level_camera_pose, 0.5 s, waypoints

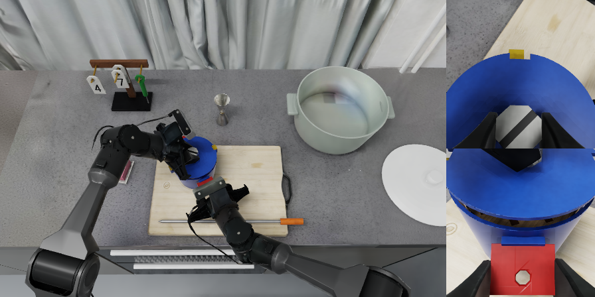R -47 779 312, -38 53 76, 89 -2 46, 44. L -89 726 386, 55 79 27, 45 0 -90, 28. Camera 870, -1 87 48, 100 1 0
R488695328462553576589498546044 L478681346555579527545500410028

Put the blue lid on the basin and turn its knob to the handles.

R488695328462553576589498546036 L478683347554579529546501411022
